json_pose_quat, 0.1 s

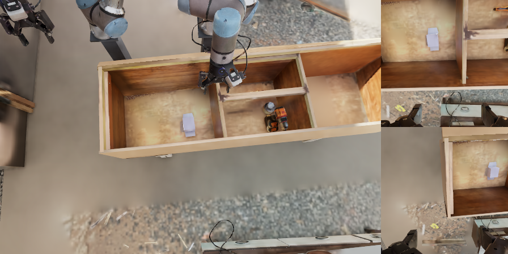R 375 -363 816, 47 4 -88, -3 100 3, 88. L 528 271 677, 35 -2 -94, -2 100 -3, 88. Camera 855 157 1488, -22 1 -97, 4 100 0
{"right": {"position": [0.375, -0.363, 0.816], "rotation": [0.241, -0.010, 0.970, 0.019], "gripper": 0.088}, "left": {"position": [0.528, 0.271, 0.677], "rotation": [0.176, -0.010, 0.984, -0.013], "gripper": 0.088}}

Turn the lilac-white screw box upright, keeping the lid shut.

{"left": {"position": [0.570, 0.218, 0.558], "rotation": [0.136, -0.016, 0.990, -0.017]}}
